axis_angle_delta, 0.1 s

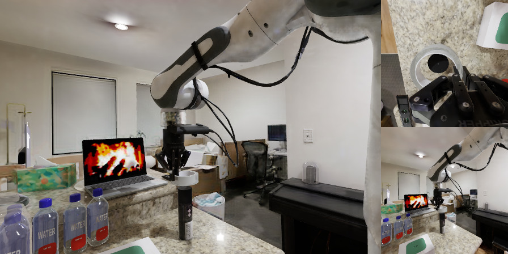R 530 -5 220, 0 0 -100, 10 99 0, 13. Camera 39 399 377, 71 -70 2, -70 -71 -2

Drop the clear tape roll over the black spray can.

position: 0.0 0.1 -0.1; rotation: -0.07 -0.97 -0.23 0.2; gripper: 0.0
